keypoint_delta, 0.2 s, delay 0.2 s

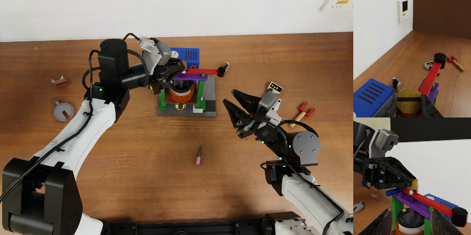R 141 505 255, -73 -18 66, 67 0 74, 35. L 10 523 364, 89 21 42, 43 -3 -90, 24. Camera 787, 1 93 37, 100 -1 0

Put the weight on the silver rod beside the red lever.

R500500500500500501501500500 L487491533503497463534493424
